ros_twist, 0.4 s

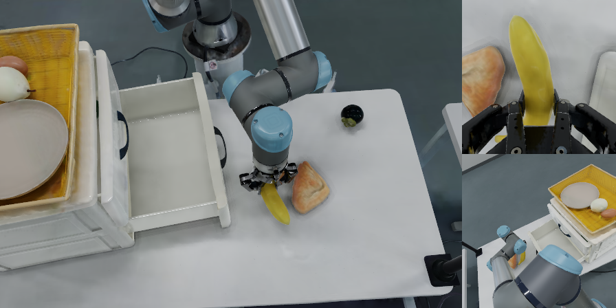R 463 409 60, 0 0 -100, 63 -77 0, 40. Camera 823 537 984, -39 -25 -89, -46 89 -4

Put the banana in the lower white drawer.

twist: {linear: {x: 0.003, y: -0.015, z: 0.061}, angular: {x: 0.00, y: 0.00, z: 0.01}}
gripper: {position: 0.001}
